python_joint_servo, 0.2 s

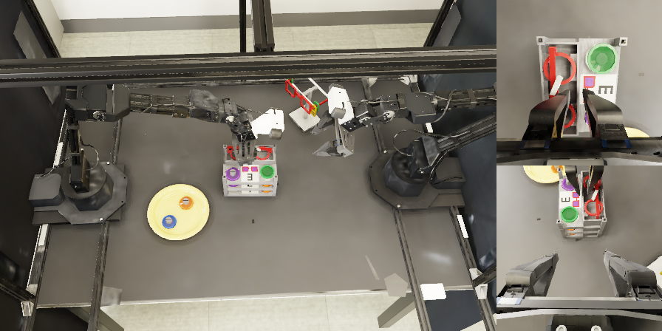R joints -3 -39 51 -2 35 2, 21 -177 213, 5 71 -70, 100 -8 0, 63. L joints 5 15 3 -2 56 8, 39 -8 126, -1 -27 -96, -100 4 0, 16. Camera -628 38 1175, 52 -3 -86, -5 -100 0
right.servo_j([-0.050, -0.681, 0.887, -0.034, 0.606, 0.036])
right.gripper.move(0.063)
left.servo_j([0.080, 0.270, 0.054, -0.036, 0.976, 0.147])
left.gripper.move(0.016)

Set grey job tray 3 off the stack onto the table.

left.servo_j([0.080, 0.296, 0.078, -0.033, 0.954, 0.146])
left.gripper.move(0.015)
